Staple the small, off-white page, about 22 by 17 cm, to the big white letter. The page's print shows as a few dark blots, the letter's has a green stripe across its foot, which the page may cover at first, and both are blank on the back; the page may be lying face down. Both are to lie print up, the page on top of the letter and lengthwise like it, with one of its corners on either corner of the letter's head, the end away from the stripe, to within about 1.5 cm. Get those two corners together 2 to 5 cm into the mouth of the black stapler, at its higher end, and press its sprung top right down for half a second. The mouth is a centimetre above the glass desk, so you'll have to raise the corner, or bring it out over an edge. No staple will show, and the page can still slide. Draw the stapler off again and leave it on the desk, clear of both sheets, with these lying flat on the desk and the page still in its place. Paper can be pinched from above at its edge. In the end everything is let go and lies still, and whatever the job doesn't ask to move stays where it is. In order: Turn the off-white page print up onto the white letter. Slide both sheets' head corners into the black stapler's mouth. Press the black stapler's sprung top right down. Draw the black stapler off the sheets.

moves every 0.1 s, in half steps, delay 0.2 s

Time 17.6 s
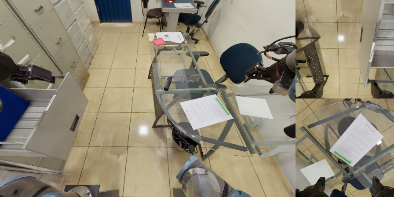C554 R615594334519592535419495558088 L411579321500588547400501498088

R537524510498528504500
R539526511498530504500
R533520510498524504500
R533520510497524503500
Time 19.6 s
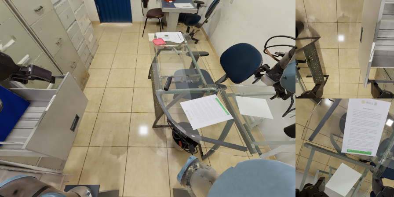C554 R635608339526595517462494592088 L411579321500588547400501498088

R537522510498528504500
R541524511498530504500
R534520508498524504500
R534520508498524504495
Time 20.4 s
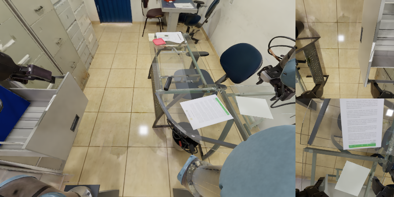C554 R643613341526596510482494598084 L411579321500588547400501498088

R533520510499524502500
R535520511499526502500
R537522510500528504500
R539524511500530504500
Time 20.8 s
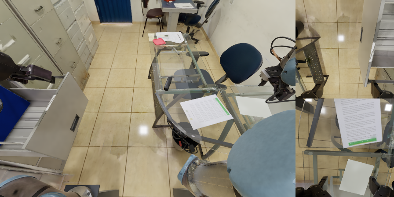C554 R647616343526596507492495600077 L411579321500588547400501498088

R534520508500524504500
R534522508500524504500
R534522508500526504500
R537524510500528504500
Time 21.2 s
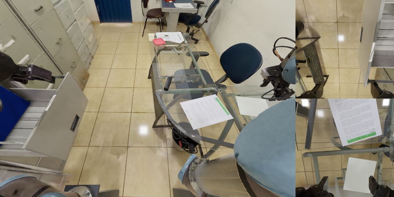C554 R651619344525597504505494600077 L411579321500588547400501498088

R539526511500530504500
R534520508499524502500
R534522508499526502500
R534522508501526503500
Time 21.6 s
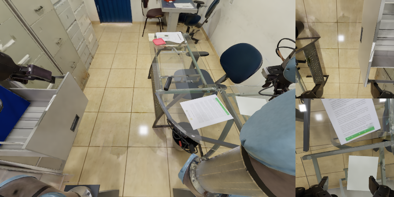C554 R655621345524597502515494599077 L411579321500588547400501498088

R537524510501528503500
R539526511500530504500
R531520509501524503500
R534522508501524503494
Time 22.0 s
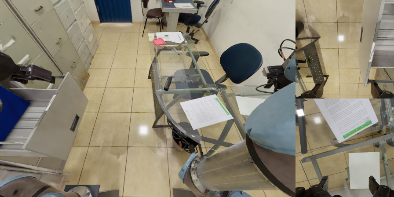C554 R659624346522597499527494596077 L411579321500588547400501498088

R534522508501526503494
R537524510501528503494
R539526511500530504490
R532520507500524504500
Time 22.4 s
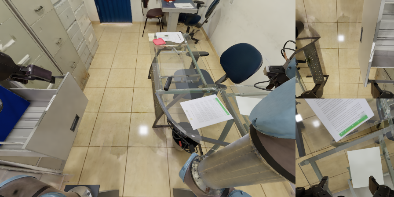C554 R663626347521598498536494593073 L411579321500588547400501498088

R534522508501524503500
R534522508503526503500
R537524510503528503500
R539526511503530503500
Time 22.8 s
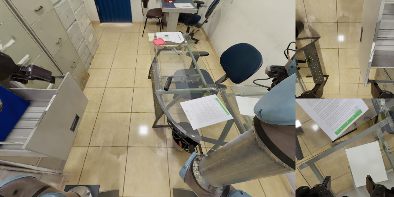C554 R667629348520598496546495589068 L411579321500588547400501498088

R533520510501524503500
R533522510501526503500
R533522510501526503500
R535524509503528503500
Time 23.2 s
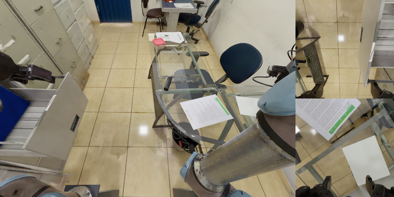C554 R671632349518598495555494583068 L411579321500588547400501498088

R539526511503530503500
R531522509503524503500
R533522510503524503491
R533524510503526503491
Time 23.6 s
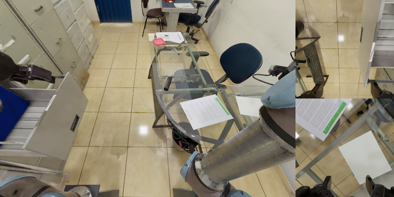C554 R675634350516599494565494576068 L411579321500588547400501498088

R537524510503528503491
R539526511503530503490
R532522507503524503500
R533522510503526503495
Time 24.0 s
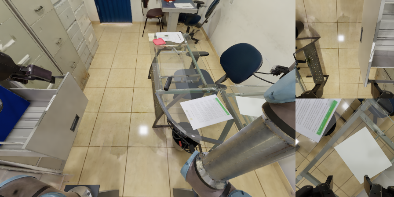C554 R679637352514599494572494569058 L411579321500588547400501498088

R533524510503526503495
R536524512504528502500
R539526511504530502490
R532522507504524502500
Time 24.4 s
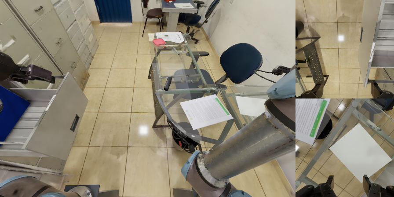C554 R682640353512599493579494560055 L411579321500588547400501498088

R534522508504524502495
R535522511503526503495
R536524512503528503500
R538526513503530503500
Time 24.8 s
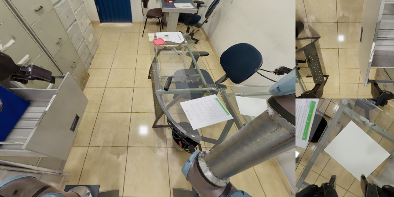C554 R687643354510599494586494550048 L411579321500588547400501498088

R531522509503524503500
R534524508503526503495
R534524508504526502495
R537526510504528502495
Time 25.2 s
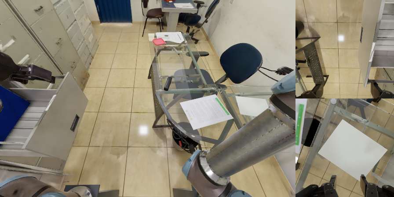C554 R691645355508599494591495540048 L411579321500588547400501498088

R539526511504530502490
R533522510504524502500
R533522510503524503495
R535524511503526503495
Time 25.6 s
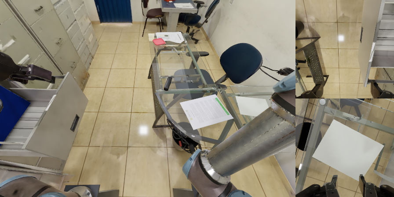C554 R695648356507600494595495531044 L411579321500588547400501498088

R536526512505528504500
R539526511505530504500
R531522509504524502500
R532522507504526502495
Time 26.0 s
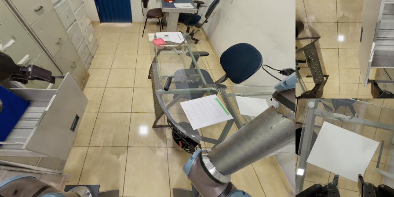C554 R699650358505600495598496520039 L411579321500588547400501498088

R534524508504526502495
R537526510503528503495
R539526511503530503490
R533522510503524503500
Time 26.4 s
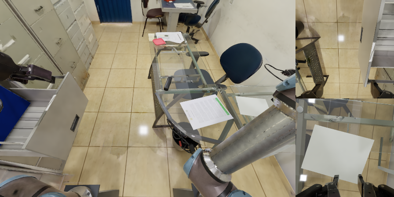C554 R702653359504600496599496510035 L411579321500588547400501498088

R533522510503524503495
R533524510503526503495
R535526509504528502500
R539528511505530502500
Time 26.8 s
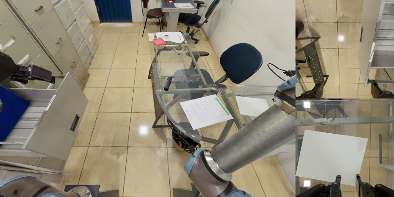C554 R706656360502600497600498499029 L411579321500588547400501498088

R531524509504524502500
R529528508504520502500
R527532508502516501500
R525536507502514501500
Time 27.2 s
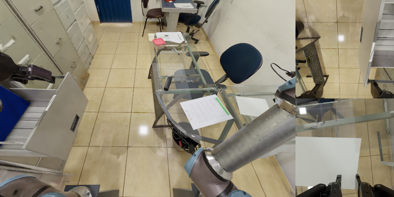C554 R710659361501600499599499488029 L411579321500588547400501498088

R527540508502514501500
R527542508501512503500
R525540507501512503500
R522538505501508503500
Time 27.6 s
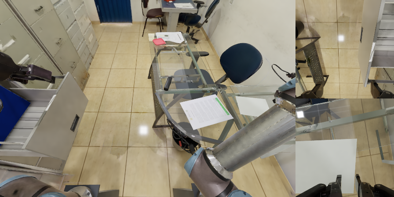C554 R713663362501600500598499482029 L411579321500588547400501498088

R517536505
R514536504
R512534503
R512532503
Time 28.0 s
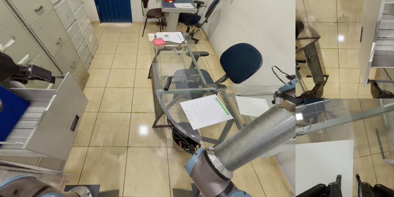C554 R715667363500600500598500479029 L411579321500588547400501498088

R510528502
R510526502
R508524501
R508522501
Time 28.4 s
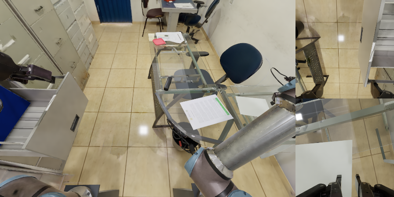C554 R716670363499600500598501479029 L411579321500588547400501498088

R508520501
R506518501
R506516501
R506514501
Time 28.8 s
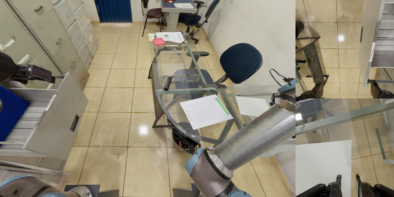C554 R717673363499600500598501479029 L411579321500588547400501498088

R506514501
R505512502
R505512502
R504512502
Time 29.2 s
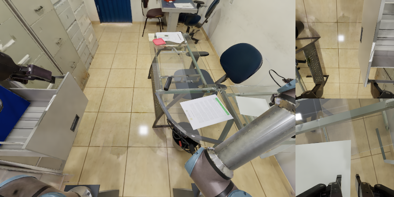C554 R718674363499600500598501479029 L411579321500588547400501498088

R504510502
R504510500
R504510500
R504510500
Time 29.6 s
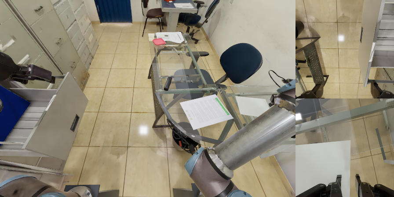C554 R718675363499600500598501479029 L411579321500588547400501498088

R504510500
R504510500
R504510502
R504510502
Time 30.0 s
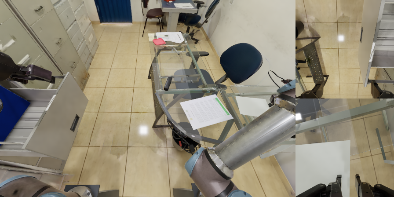C554 R718676363499600500598501479029 L411579321500588547400501498088

R504508502
R504506502
R502504501
hold
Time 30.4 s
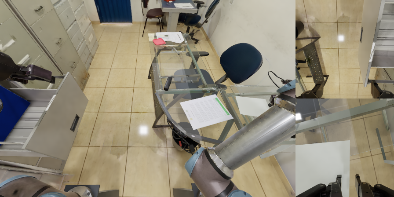C554 R718677364499600500598501479029 L411579321500588547400501498088

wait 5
R500502500
R500504500
R501506503
R501506503
R501508503
R500506504
R498508504
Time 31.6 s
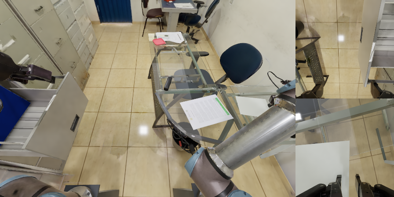C554 R719678364499600500598501479029 L411579321500588547400501498088

R498506504
R498506504
R498506504
R498508505
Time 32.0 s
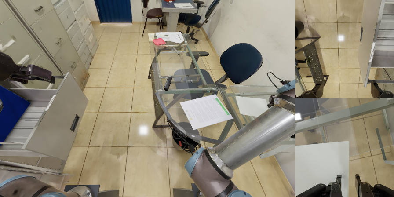C554 R719679364499600500598500479029 L411579321500588547400501498088

R498508505500502500500
R498508505
R498508505
R498508505
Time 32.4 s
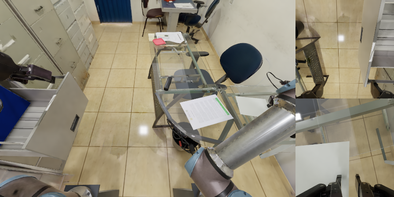C554 R719680364499600500598501478029 L411579321500588547400501498088

R498506504
R498506504
R498506504
R498508504
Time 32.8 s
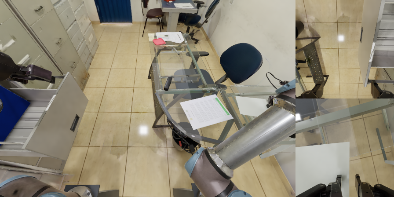C554 R719681365499600500597501478029 L411579321500588547400501498088

R498508504
R498508504
R498506504
R498506504
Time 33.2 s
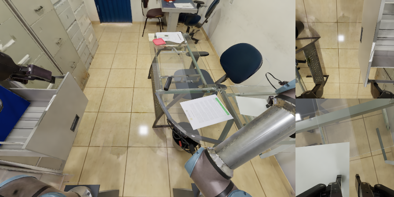C554 R719682365499600500597501478029 L411579321500588547400501498088

R497506501
R497508501
R497508501
R497508501
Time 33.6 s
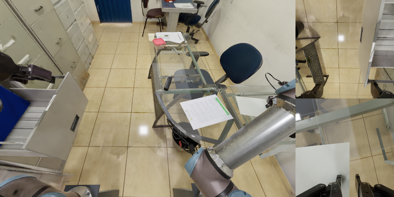C554 R719682365500600500597500478029 L411579321500588547400501498088

R497510501
R497510501
R497510501
R496510500
